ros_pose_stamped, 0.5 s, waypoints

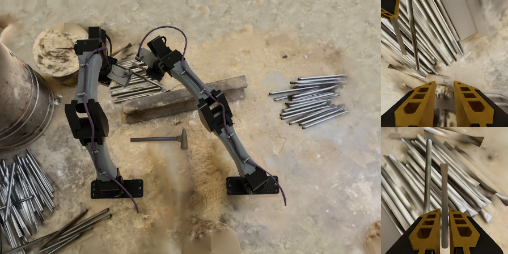R 478 129 33, 20 48 -85, 88 -47 -6, 10. L 416 278 121, 2 0 -100, -92 38 -2, 27. Camera -82 -25 1248, 25 0 -97, -3 -100 0
right_pose: {position: {x: 0.4785, y: 0.1287, z: 0.0334}, orientation: {x: -0.830, y: -0.488, z: -0.216, w: 0.163}}
right_gripper: {position: 0.0097}
left_pose: {position: {x: 0.4159, y: 0.2777, z: 0.1211}, orientation: {x: -0.555, y: 0.832, z: -0.004, w: 0.010}}
left_gripper: {position: 0.0271}

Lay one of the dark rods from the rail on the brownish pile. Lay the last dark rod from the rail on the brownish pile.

right_pose: {position: {x: 0.4954, y: 0.1344, z: 0.0244}, orientation: {x: -0.830, y: -0.479, z: -0.247, w: 0.141}}
right_gripper: {position: 0.0283}
left_pose: {position: {x: 0.3967, y: 0.2769, z: 0.1378}, orientation: {x: -0.556, y: 0.831, z: -0.001, w: -0.001}}
left_gripper: {position: 0.0282}
